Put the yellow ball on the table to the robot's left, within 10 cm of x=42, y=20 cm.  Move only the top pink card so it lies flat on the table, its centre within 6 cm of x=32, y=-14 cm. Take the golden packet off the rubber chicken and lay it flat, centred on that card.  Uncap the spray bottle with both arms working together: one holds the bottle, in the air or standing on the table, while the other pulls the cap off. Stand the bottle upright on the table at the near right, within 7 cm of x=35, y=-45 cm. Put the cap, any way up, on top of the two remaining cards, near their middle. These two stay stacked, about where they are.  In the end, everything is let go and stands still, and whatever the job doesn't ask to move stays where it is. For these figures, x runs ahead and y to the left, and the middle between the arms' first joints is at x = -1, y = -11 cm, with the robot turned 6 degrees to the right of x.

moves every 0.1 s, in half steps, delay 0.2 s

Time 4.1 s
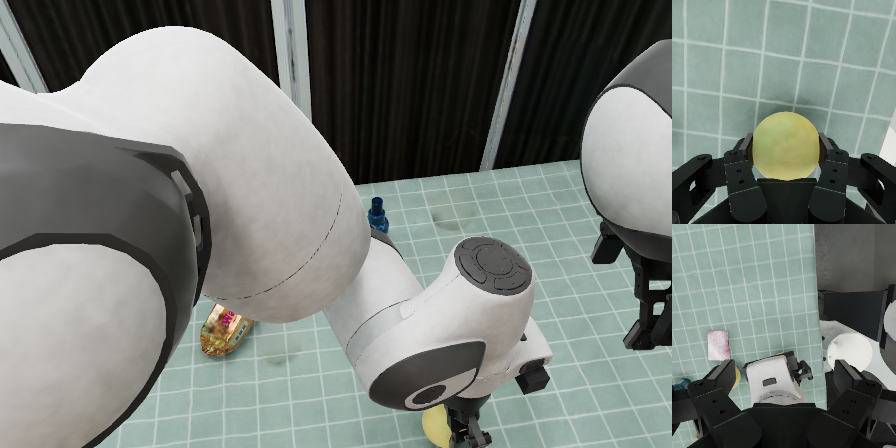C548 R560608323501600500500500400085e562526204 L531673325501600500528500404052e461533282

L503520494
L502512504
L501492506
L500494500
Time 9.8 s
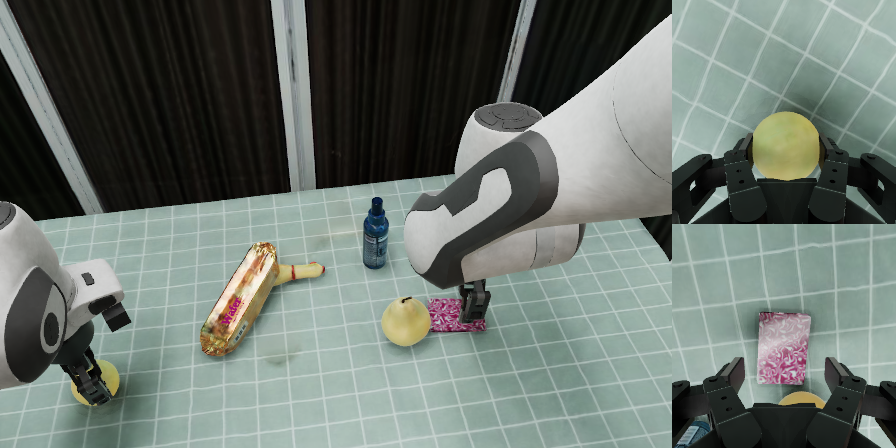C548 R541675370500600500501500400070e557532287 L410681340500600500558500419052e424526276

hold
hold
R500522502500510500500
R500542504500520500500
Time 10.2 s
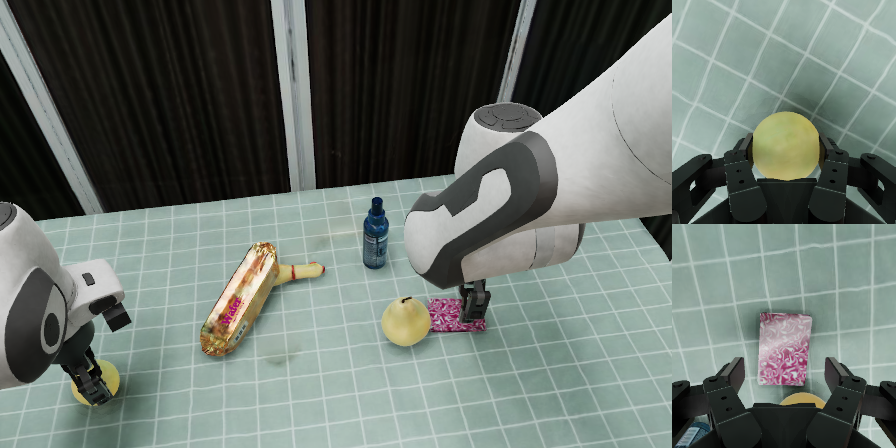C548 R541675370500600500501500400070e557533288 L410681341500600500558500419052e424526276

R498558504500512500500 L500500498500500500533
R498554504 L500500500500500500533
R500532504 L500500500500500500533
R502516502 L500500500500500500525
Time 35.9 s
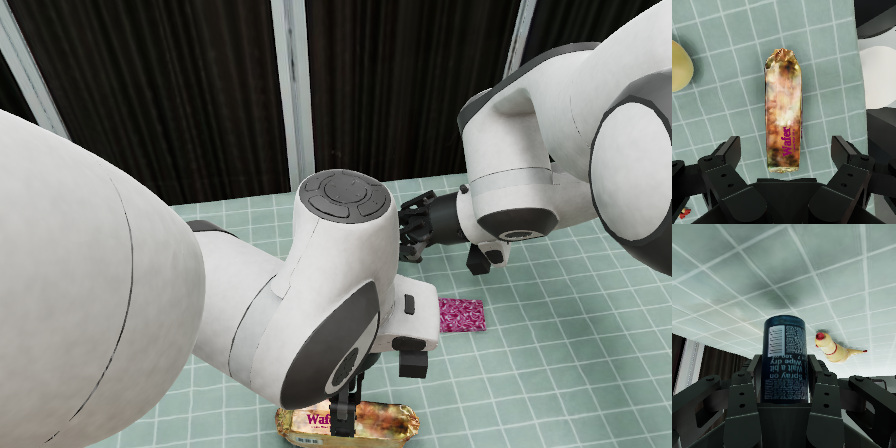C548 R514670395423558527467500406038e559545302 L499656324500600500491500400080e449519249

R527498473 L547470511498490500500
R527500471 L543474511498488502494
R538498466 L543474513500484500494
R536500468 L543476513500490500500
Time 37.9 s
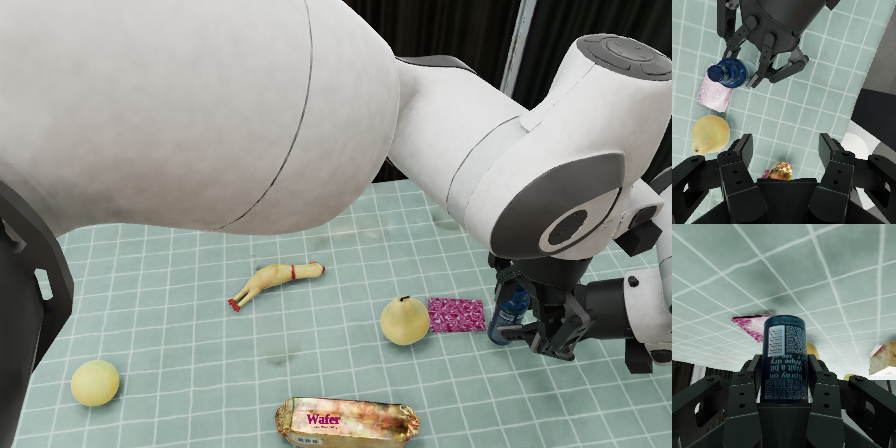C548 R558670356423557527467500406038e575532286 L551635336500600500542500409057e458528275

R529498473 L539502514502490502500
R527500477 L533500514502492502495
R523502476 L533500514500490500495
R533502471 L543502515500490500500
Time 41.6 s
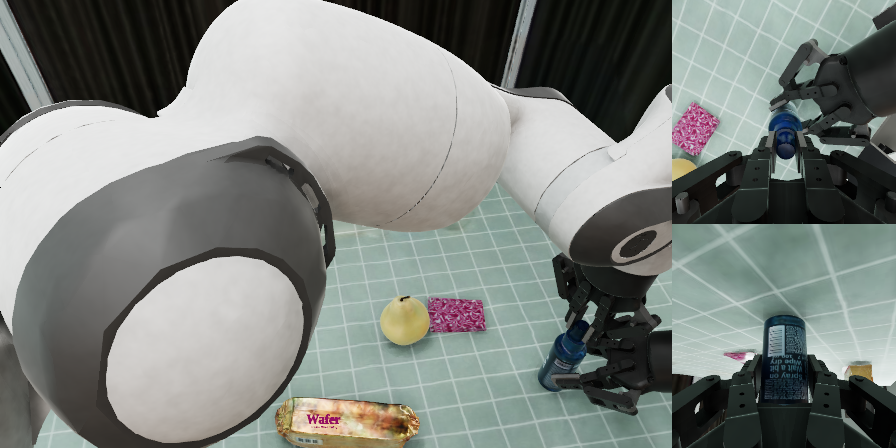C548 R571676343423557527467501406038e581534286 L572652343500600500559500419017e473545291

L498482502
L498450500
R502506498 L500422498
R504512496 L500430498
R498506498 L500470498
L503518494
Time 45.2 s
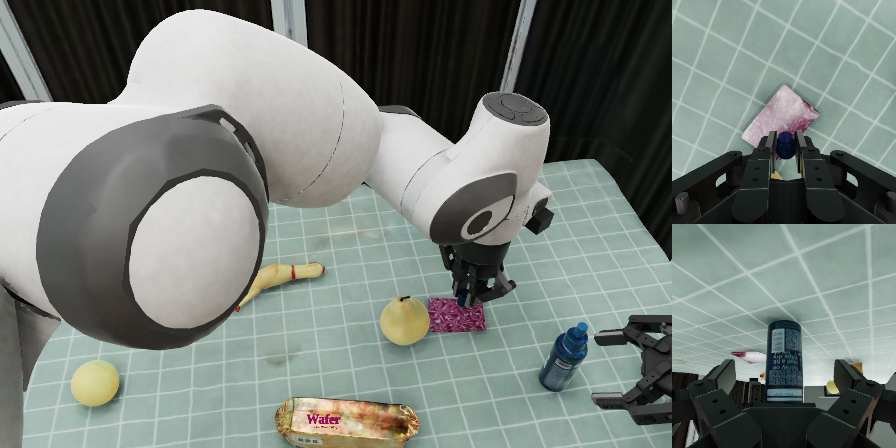C548 R583672339423558527467500406085e584533283 L542674370500600499559500419017e464552302

R511492495 L502512502
R517490494 L500520504
R517490494 L500522504
R513494493 L502516504
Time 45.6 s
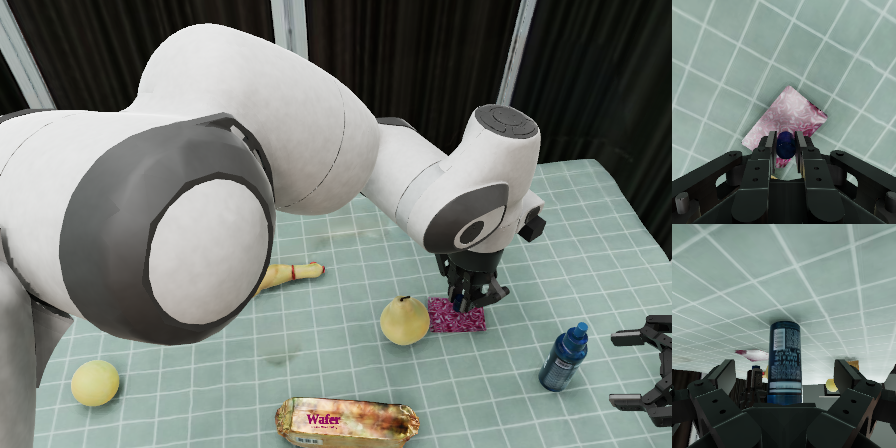C548 R586670338423557527467500406085e585532282 L542678370500600499558500419017e464555304

R511494493 L502514502
R513492493 L502514504
R513492493 L500516504
R506494497 L502508504
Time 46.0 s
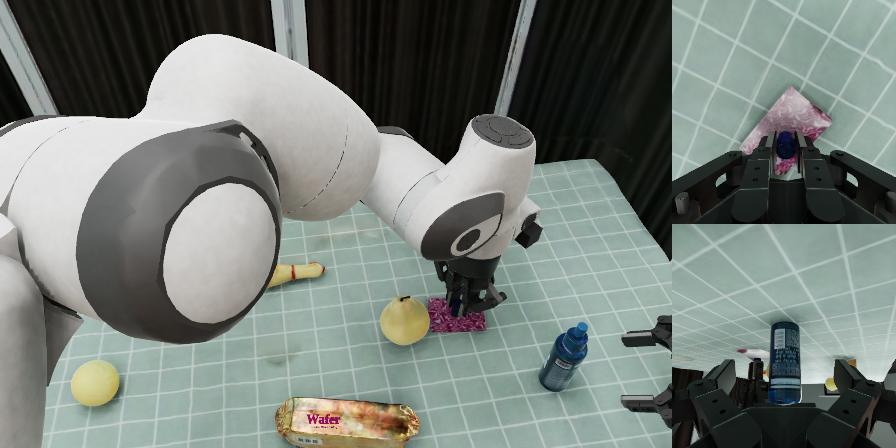C548 R588669337423557527467500406085e586532281 L542681370500600499558500419017e465556305

L502502502
hold
hold
hold
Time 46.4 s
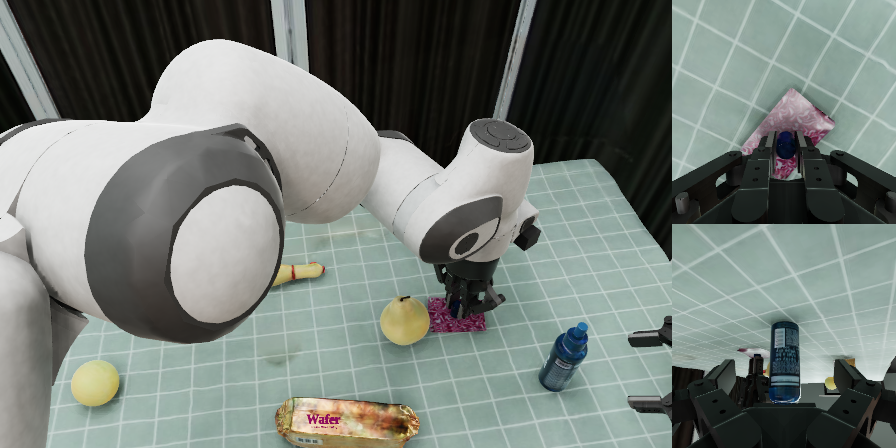C548 R589669337423557527467500406085e586532280 L542682371500600500558500419017e465557305

L500502502500500500528
L500502502500500500528
L502502502500500500528
L502500500500500500518
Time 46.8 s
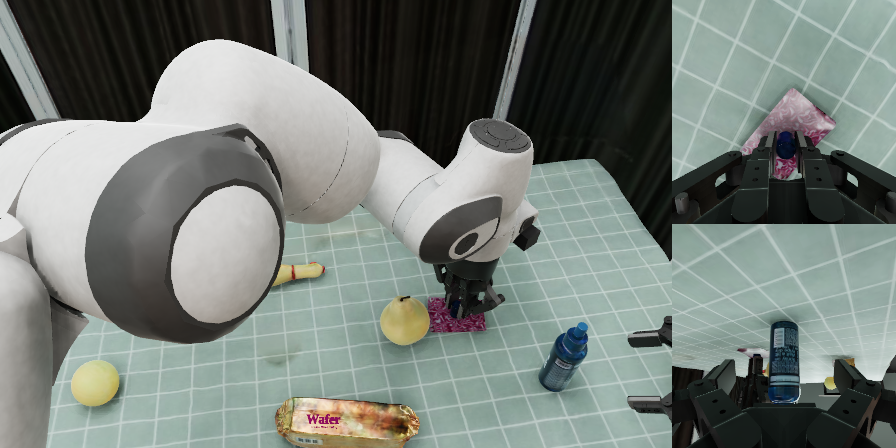C548 R589669337423557527467500406085e586532280 L542682371500600500559500419027e465557305

L502454500500500500510
L498410500
L496376498
L495384493
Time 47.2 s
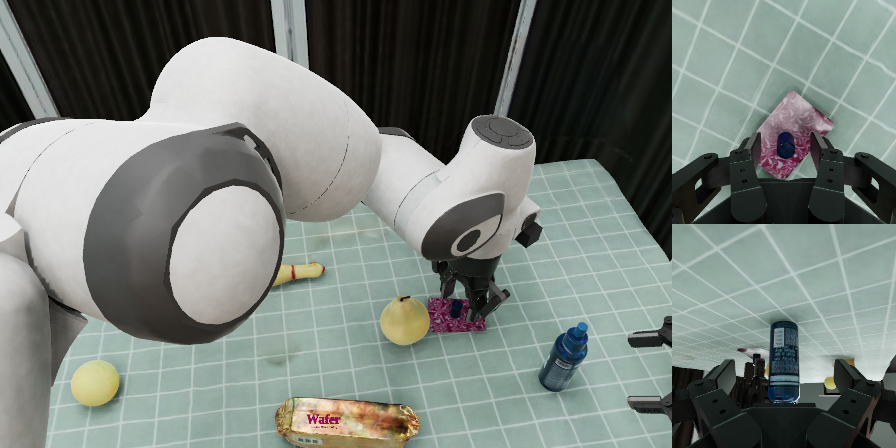C548 R589669337423557527467500406085e586532280 L543674372500600500559500419045e464554303

L499446494
L498490496
L500512496
L502506500
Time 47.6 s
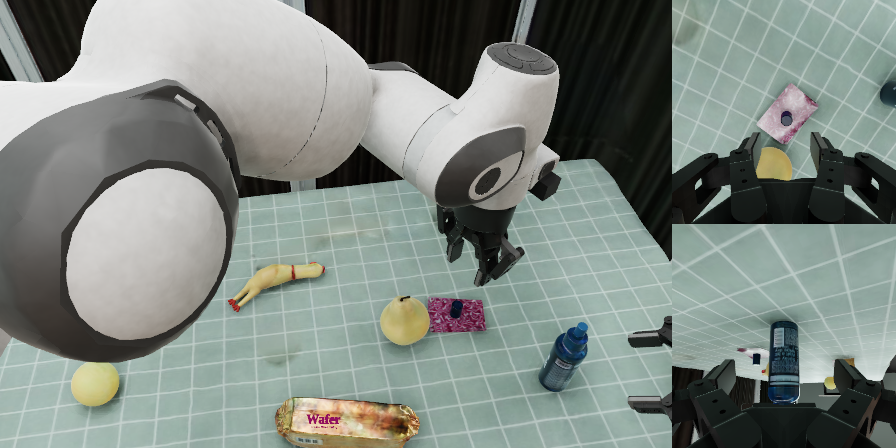C548 R589669337423557527467500406085e586532280 L542659371500600500559500419045e461546298

L500496502
hold
hold
hold
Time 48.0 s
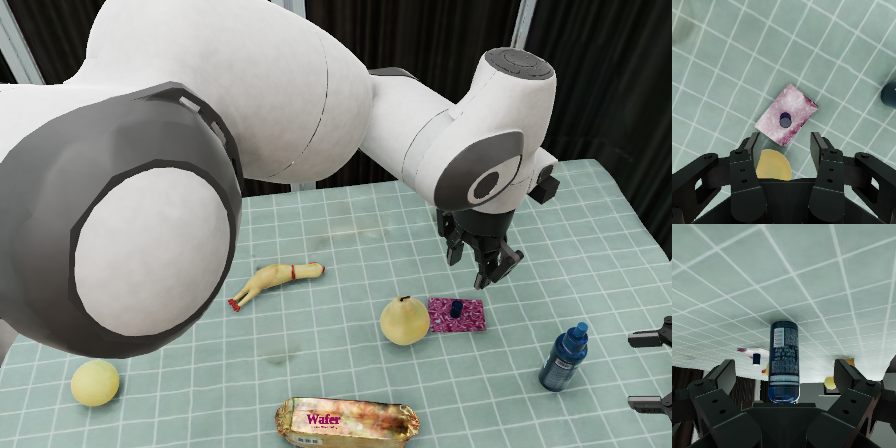C548 R589669337423557527467500406085e586532280 L542659371500600500559500419045e461547298

hold
hold
hold
hold
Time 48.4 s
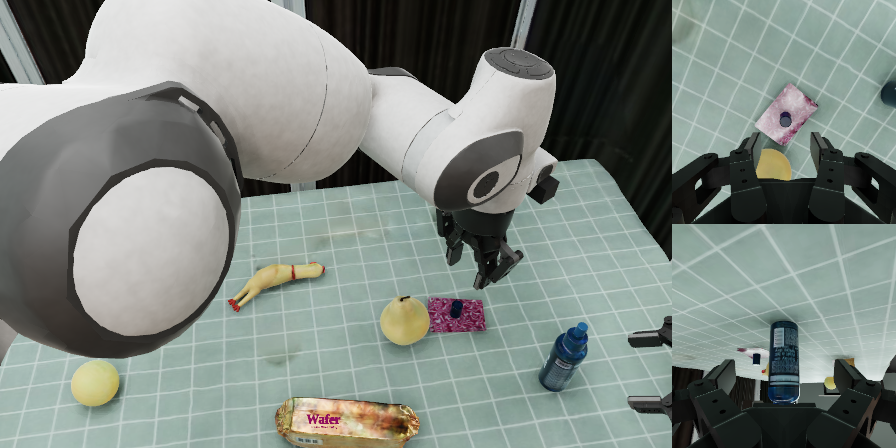C548 R589669337423557527467500406085e586532280 L542659371500600500559500419045e461547298

hold
hold
hold
hold
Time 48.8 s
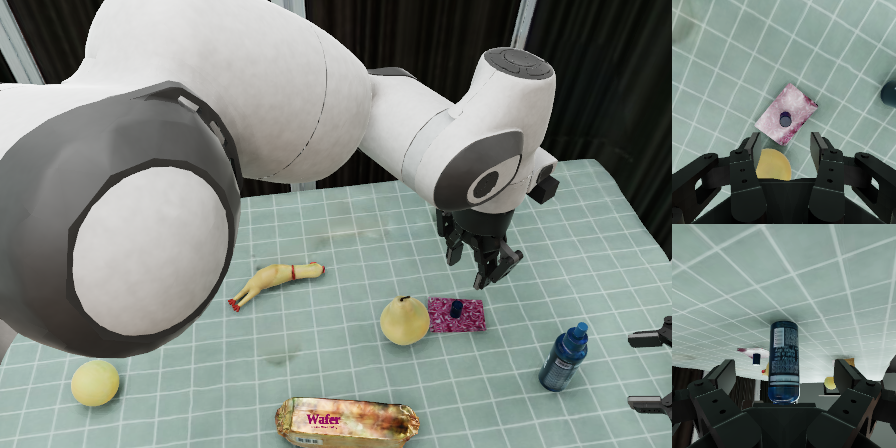C548 R589669337423557527467500406085e586532280 L542659371500600500559500419045e461547298

hold
hold
hold
hold
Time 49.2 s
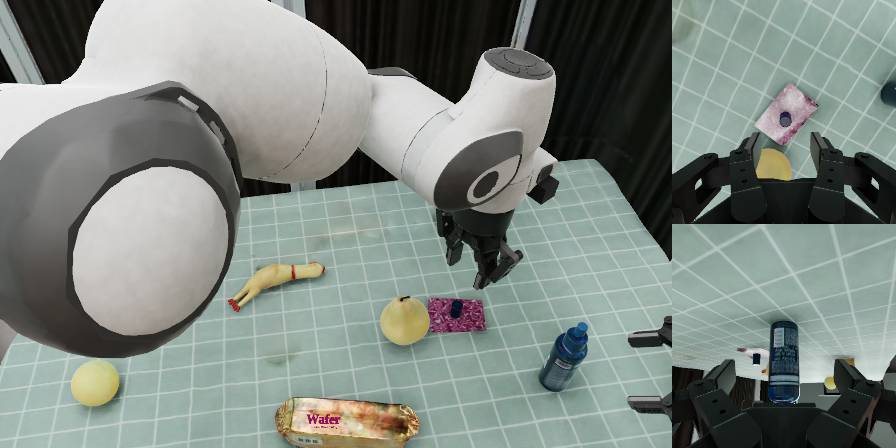C548 R589669337423557527467500406085e586532280 L542659371500600500559500419045e461547299

done
